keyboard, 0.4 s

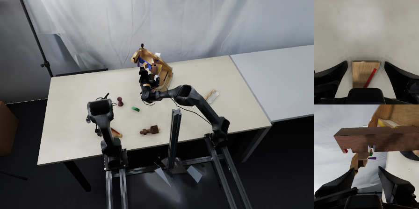R -90 959 1035, -18 2 98, 1 100 -2, 63. L -330 1119 722, -25 97 3, 13 1 99, 97. Camera 1146, 0 78 63, 100 0 0

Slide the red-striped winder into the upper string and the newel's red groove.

L> a2 f7 w1
